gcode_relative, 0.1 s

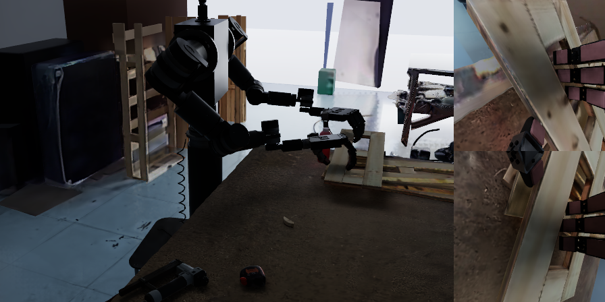R 674 -50 99, 45 81 -37, 83 -54 -17, 54, tips -44 84 161, -14 161 186, -26 177 156, -26 187 122. L 711 316 96, 1 -92 -40, -99 -8 15, 57, tips -33 -92 163, -8 -173 181, -28 -180 146, -31 -191 114. Base. Camera 617 -2204 919, -19 92 -34, 98 20 0

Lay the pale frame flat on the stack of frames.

T1 G91 G1 X0.5 Y0.1 Z-5.6 A0.0 B0.0 C0.0 S52.5
T2 G91 G1 X0.5 Y0.1 Z-5.4 A0.0 B0.0 C0.0 S55.6
